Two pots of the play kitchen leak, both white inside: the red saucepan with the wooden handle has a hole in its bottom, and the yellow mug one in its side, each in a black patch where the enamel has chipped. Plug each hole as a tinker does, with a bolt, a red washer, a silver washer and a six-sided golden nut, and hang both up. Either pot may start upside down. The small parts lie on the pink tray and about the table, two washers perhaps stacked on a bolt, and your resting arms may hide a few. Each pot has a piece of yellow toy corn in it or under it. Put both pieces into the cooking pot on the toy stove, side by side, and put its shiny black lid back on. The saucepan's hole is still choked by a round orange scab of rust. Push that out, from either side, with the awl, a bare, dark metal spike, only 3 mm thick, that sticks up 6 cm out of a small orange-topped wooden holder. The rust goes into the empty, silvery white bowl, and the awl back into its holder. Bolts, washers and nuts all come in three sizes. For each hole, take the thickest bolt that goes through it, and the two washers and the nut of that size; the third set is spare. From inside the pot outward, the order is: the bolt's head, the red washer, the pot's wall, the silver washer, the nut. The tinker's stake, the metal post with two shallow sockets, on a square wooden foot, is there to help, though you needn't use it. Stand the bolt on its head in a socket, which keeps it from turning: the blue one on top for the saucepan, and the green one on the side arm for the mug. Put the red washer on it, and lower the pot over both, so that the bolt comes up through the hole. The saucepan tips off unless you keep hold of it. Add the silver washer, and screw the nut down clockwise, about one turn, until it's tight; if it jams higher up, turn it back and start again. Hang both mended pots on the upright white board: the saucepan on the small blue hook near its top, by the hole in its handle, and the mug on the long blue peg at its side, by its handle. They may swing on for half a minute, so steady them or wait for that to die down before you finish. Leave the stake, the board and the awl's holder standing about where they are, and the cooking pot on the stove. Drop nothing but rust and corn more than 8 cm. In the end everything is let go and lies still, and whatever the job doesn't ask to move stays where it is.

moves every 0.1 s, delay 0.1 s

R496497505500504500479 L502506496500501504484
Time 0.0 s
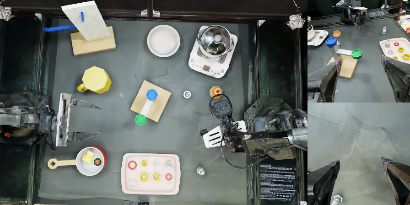C585 R554701242476596516594518530068 L464665249597524492490506401069

R492494510499509500479 L505511492500502509484
R483487523498519499488 L508521482500505518491
R475479534498527500500 L512525473501507525500
R472473549497536499500 L506533463502509533500
R472469557496541500500 L499537457504510539500
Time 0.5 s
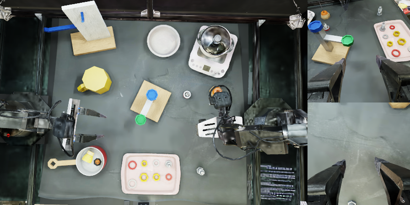C585 R548696253484597520599516502048 L465678241583555486482503402053

R477467565495543500500 L487533454506511541500
R482466568495543500500 L478528455508511541500
R490466570494541501500 L469519458510511540500
R496466570494540501500 L463513460512511540500
R504466571494539502500 L463508467512510534500
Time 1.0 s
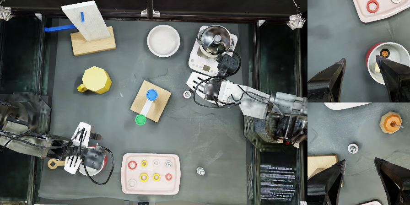C585 R543683283498598517580512441048 L452693224528595489466499406053

R510466570494538502500 L465506473512509528500
R517466569494537503500 L476506482508507519500
R522465567494536503500 L485509488506505512500
R526469561496532504500 L495507492502502505500
R528474555496529504500 L501505495
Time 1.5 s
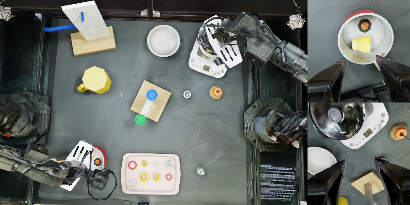C585 R553671313503600507537505407048 L440699217497600501457500410053

R523486541497522503500 L503500496
R518496531498516503500 L504497497
R509506518500509502500 L502495497
R503512509501505502500 L502495497
R500510504502503501500 L502495497
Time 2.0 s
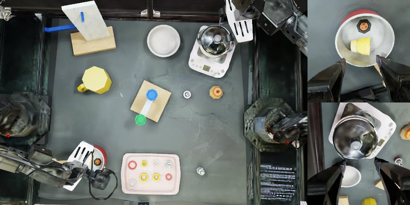C585 R561672325501600502516502401048 L440700217496600501457499410053

R501508502 L502495498
R501503501 L502496498
R501500502 L503495498
R501497502 L502496498
R501496501 L501497499
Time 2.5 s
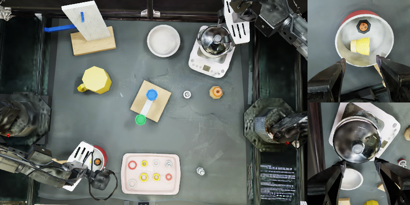C585 R561675325501600503515502401048 L440699216497600501457499410053

R501496501 L501498499
R501496502
R501496502
R500497501
R500497501
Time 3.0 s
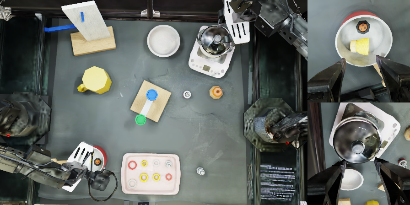C585 R561675325501600503514503401048 L440699216498600500457499410053

R500496501
R500497501
R499498501
R500498501
R500498501
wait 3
R499503501 L501503499
R499506501 L502504498
R498515502 L504508497
R498522501 L505512496
R499530499 L503517497
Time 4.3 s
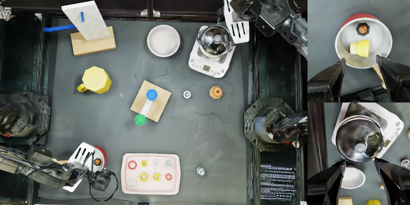C585 R560677326500600505514505401048 L442700215498600500457499410053

R500532498 L502519498
R501528497 L500520500
R501523496 L497521501
R502518496 L495519502
R502514496 L494518503
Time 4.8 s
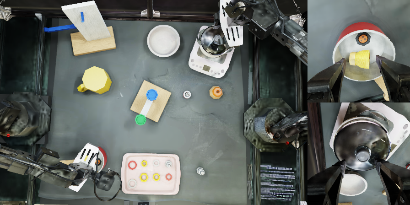C585 R560684327500600505514505401048 L444706214499600499457499410053

R502511496 L494514503
R501509495497500499500 L494512504
R502509495497499499460 L494508504
R502509495497499499460 L494507504
R502508496498499499468 L494506503
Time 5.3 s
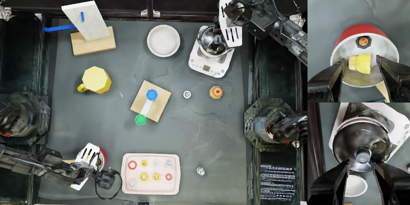C585 R560685327500600505513505401022 L444708214500600499457499410053

R501507497498500499480 L494506504
R501506497498500499480 L494506504
R501506497498499499480 L496505502
R501506496 L497503501
R501506497 L499502501
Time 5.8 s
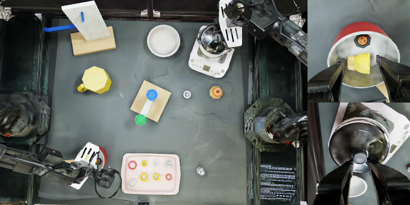C585 R560686327500600505513505401022 L442710215498600500457499410053

R501502496
R500498495
R494493485499495499490
R488487476500491500490
R480488459501485500490
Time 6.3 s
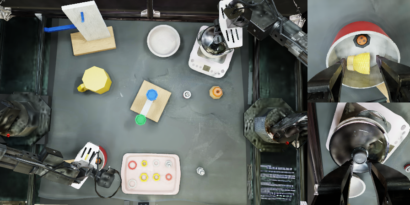C585 R559684324500600503516503401022 L442710215498600500457499410053

R474490445502480501490
R475496434502476501490
R478501429503473501490
R486504427503472502490
R491507425502471502490
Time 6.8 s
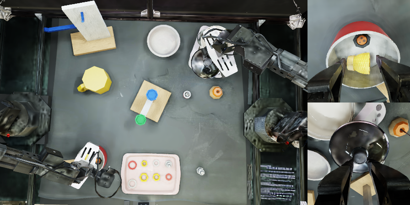C585 R548683296497600506549507413022 L442710215498600500457499410053

R500510425502471502490
R507513427502471501490
R517519433501471500490
R525525438500472499490
R534533450499476497490
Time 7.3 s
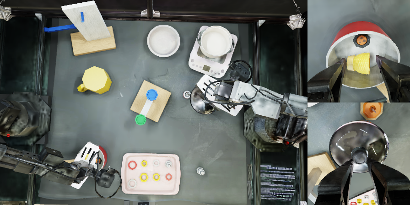C585 R551689265493600506580509441022 L442710215498600500457499410053

R538538459498478495490
R532540472498483495490
R526539480498488495490
R517533489499493496490
R510528494499496497490
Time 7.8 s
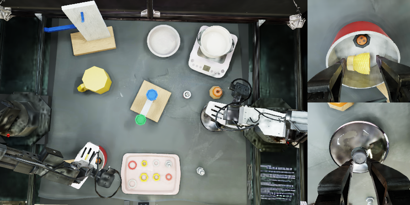C585 R562704253496600503592505460022 L442710215498600500457499410053

R505519497499497498490
R504513497
R504508498
R504507498
R503507498
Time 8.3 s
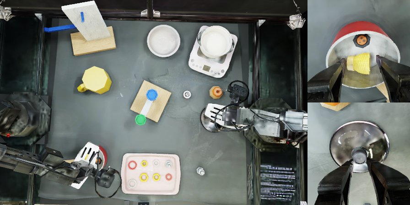C585 R562707252496600503592505462022 L442710215498600500457499410053

R504507498
R504507498
R504507497
R504507498
R503507498
R503504498500499498526 L500500500500500500460
R504502498499499498526 L500500500500500500460
R505503498499499498520 L500500500500500500462
R504503498 L500500500500500500462
R503497498 L500497500500500500462
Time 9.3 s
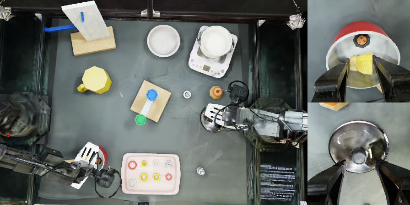C585 R562707252496600502592504462046 L442710215498600500457499410039

R503492498 L501494499
R494482496500500499493 L502487498
R484474494500500500493 L504479496
R470469487500501500500 L511466496499499497490
R460468481500502500500 L516459496499498496490
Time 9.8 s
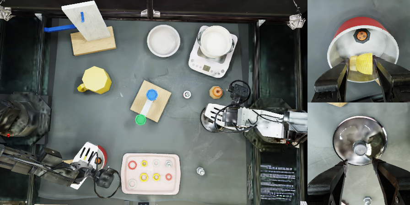C585 R558699251497600502591504460040 L442705215496600502457500410039

R450473472500502499500 L529457503499494493490
R443477465500503499500 L540459509500491490490
R443482458500503499500 L556465521500486487490
R444484453500503500500 L567469529500482485490
R449488447500503500500 L570472537501481484490
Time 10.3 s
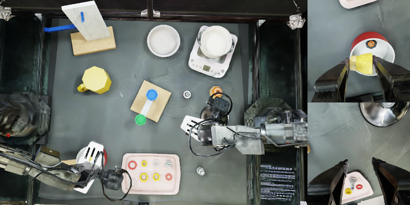C585 R535689237498600502588503453040 L459691220509600502471505404039

R451489443500503500500 L569475542502481484490
R458493443500503500500 L566474547503482484490
R465497444500503500500 L564473550503482484490
R476506454 L561473554503482484490
R483513464500501500500 L559473556503482483490
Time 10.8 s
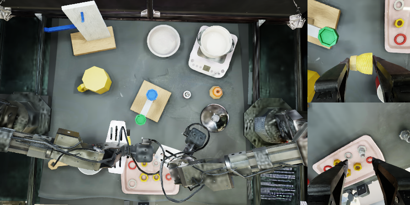C585 R517687215498600502585503447040 L486683238527595511501512401039

R490517478 L558476558504483483490
R495518488 L559478558505485482490
R498514494 L560482558506486481490
R500512496 L562484558506487479490
R502508497 L561486560506488479490
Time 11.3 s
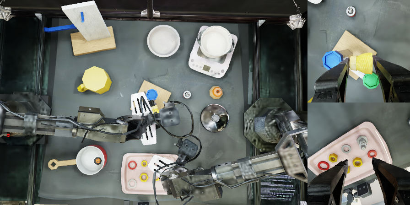C585 R514694210497600502584503446040 L511679262545585526528514405039

R503505497 L559485561507490479490
R504503497 L557486564507491479490
R503502497 L554486566506492478490
R504502497 L551486567506493478490
R504501497 L548486570507494478490
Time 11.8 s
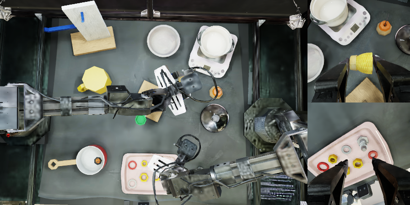C585 R514695210497600502584503446040 L535680287562568539545510411039

R503501498 L544487573507495478490
R502500498 L540489573506497479490
L535492568505499481490
L530495564505500483490
L527497551504500487490
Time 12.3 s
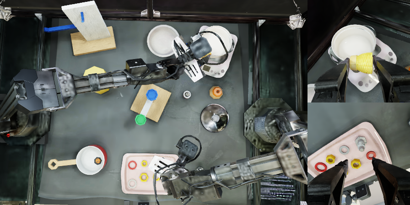C585 R515695209498600502585503447040 L552686316575547546551502414039

L525498540504501490490
L522497526503501493490
L519495518502500495490
L515490511501500496490
L511485509501499496490
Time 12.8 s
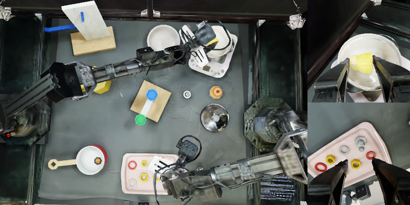C585 R515695209498600502585503447040 L561694326578543546550501413039

L506482508501499496490
L503481507501499496490
L501482507501499497490
L501481506502500497490
L501481506502500497490
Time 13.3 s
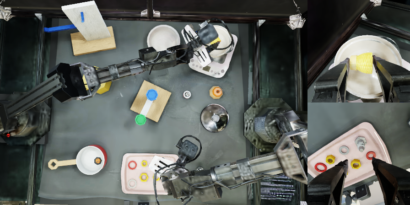C585 R515695209498600502585503447040 L562694326578542546550500414039

L501480506502500497490
L500482506502500497490
L500484505501499497490
L500486503
L501487501
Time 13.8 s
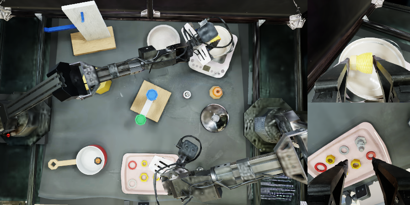C585 R515695209498600502585503447040 L562693328578541546551501414039

L502488499
L502489499
L500494500
L500497499
hold
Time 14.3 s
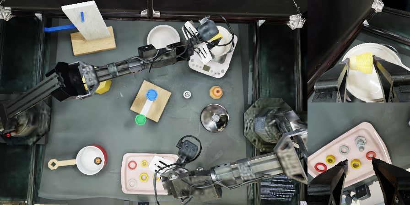C585 R515695209498600502585503447040 L562689328579539547551500414039

L500502499
L500504499
L500504499
L500503499
L500504498
L500503499
L500503498
L500504499
L500503499
L500503499
L499502500500500501515
L500502499500501500515
L500502500500501500513
hold
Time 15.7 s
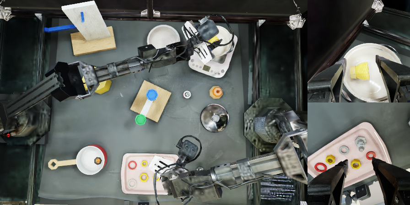C585 R515695209498600502585503447040 L562690328579539546551500414053

hold
hold
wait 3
R501504500 L497495499
R501507501 L494490497
R502514501 L489478490501500502500
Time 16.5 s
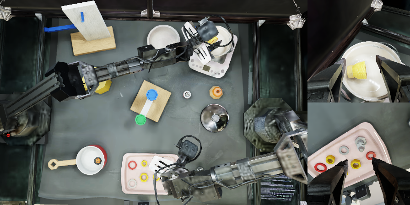C585 R515696209498600502585503447040 L561691327579541546550500414053

R503519501 L485469481502501503500
R503523501 L479467467504502507500
R504525501 L477470451506504511500
R503523501 L474479438508508517500
R503519501 L471486430509510521500
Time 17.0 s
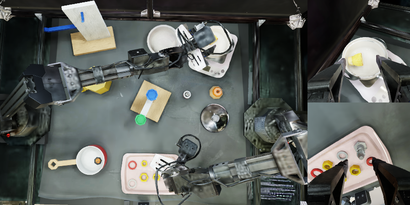C585 R516703209497600502585503447040 L551679314575548546546513412053

R502514501 L464493431508511523500
R502511501 L459497434507511524500
R502508501 L455499437507512524500
R501506501 L451502441506513524500
R501506501501500499461 L447503444506514524500
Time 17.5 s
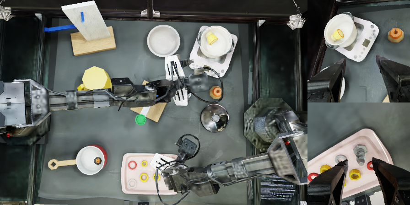C585 R516705209497600502585503447040 L533675286563567540517538409053

R502506501501499499461 L444506446506515524500
R501504501500500499477 L441507448505516524500
R502503500500500499487 L439509451505516523500
R502499500500500499487 L436511455504517524500
R501494500500500499488 L434512457504518524500
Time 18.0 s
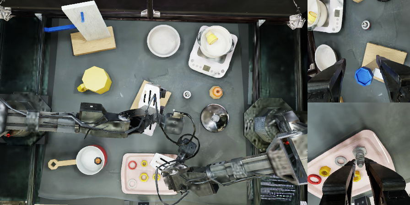C585 R516706210497600502585503447014 L506675264546583532478546414053

R499482501 L432512462504518524500
R497469501 L431513464503519524500
R487454509499501502490 L430514467503521523500
R479444518499503503490 L431514470503522523500
R469443534499506503490 L437515470503526522500
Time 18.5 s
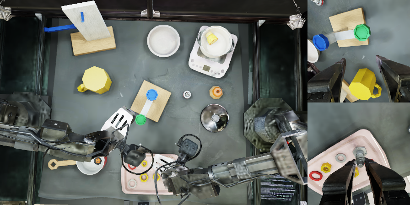C585 R515696212501600503585501447014 L476676249527593525438537431053

R464447547499507503490 L444514470503529521500
R464450557499508503490 L453515468502533518500
R466453562499508503490 L460515468502536517500
R472455564500508502490 L463516468502538515500
R476457565500508502490 L463516468501539515500
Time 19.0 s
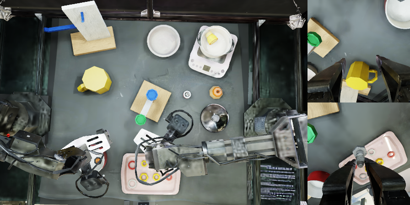C585 R503677235500600503579502438014 L456677236516597517405520477053

R483457568500508502490 L463516470501539514500
R488456569500508502490 L462516472501539513500
R494460567500507502490 L461516474501539513500
R499465562500506502490 L460516476501540513500
R501478549500505503490 L459516478501540512500
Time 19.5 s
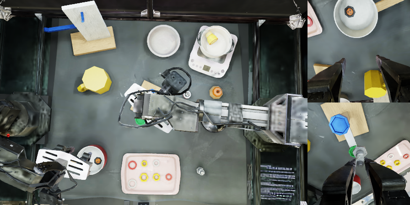C585 R499662263501600503572501430014 L441680224510599508409506540053

R502488539500505503490 L458516479501540512500
R501501523500503502490 L457516482501540512500
R499508511 L456516484501540512500
R499509505 L455516487500540512500
R500508504 L455516488500540511500
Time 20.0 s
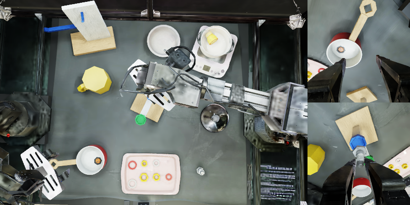C585 R500664273500600503569502427014 L425682216501600501453500588053

R500503503 L461520491500533510500
R500498502 L466522492501528509500
R500496504 L477525495502518508500
R500496503 L484527496503511507500
R500495503 L490524498503504505500
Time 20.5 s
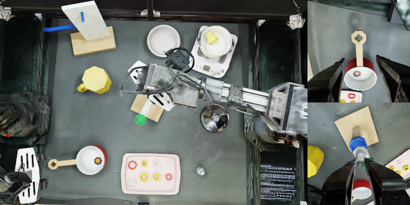C585 R500666273500600502569502427014 L415687212495600498491502600053

R500496503 L494522500504501505500
R500496504 L494517502504501505500
R500496503 L494514503504500505500
R500496502 L494512503505500505500
R499496501 L494511504505500504500
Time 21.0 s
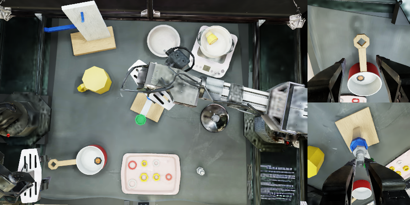C585 R501666274500600502569502427014 L414690211494600497493502600053

R499497499 L494511504505500504500
R499496499 L495510503504500504500
R499497500 L496508503503500503500
R499497500 L497505502502499503500
R499497500 L498502502
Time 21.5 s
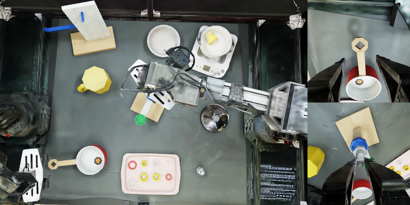C585 R501666274500600503569502427014 L413693211491600501493499600053

L499501501
hold
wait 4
R500503499 L500504500
R499506498 L499507500500498499500
R498511497 L498515500
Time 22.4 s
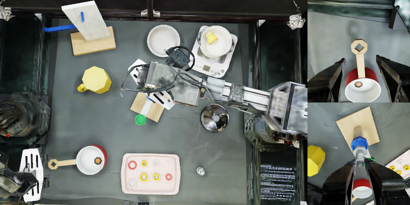C585 R500665274499600503569503427014 L413694212490600501492498600053

R499516496 L496521499500498500500
R501516496 L496524499
R501513496 L495526499500499500500
R501510496 L496522499
R502509496 L496517499
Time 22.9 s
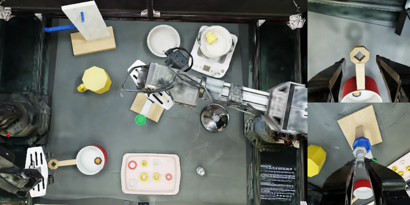C585 R499668274497600503569504427014 L412704212491600500488498599053

R502508496 L496511499
R502509495 L497507499
R502508496 L498504499
R502508496 L498501499
R502507496 L498500499500501500460
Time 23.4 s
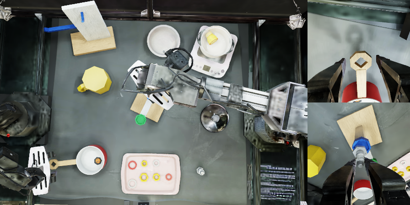C585 R499668273498600503569503427014 L412707212491600500488498599053

R501505498 L497501500501501500460
R501504499 L497501500501501500461
R500503500 L498500500500501500465
R500502500 L499500500500500500465
L499500500500500500465
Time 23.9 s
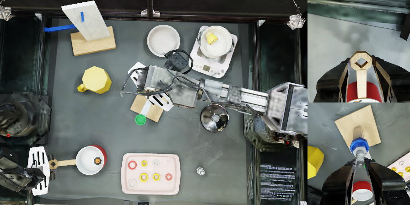C585 R500670273499600503569503427014 L411707212491600501488498599036

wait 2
L500497500
L500494500
L502485500499498501490
L505476498498495502490
L512466496495488506490
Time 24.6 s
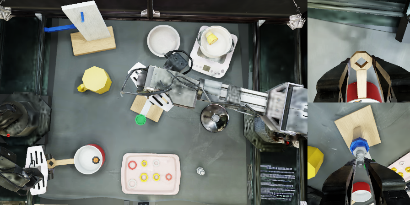C585 R500670273499600503569502427014 L410704213488599502488497599036

L519459497492482510490
L527453497486476514490
L534449495481472515490
L541444497477471514490
L545440499474472512490
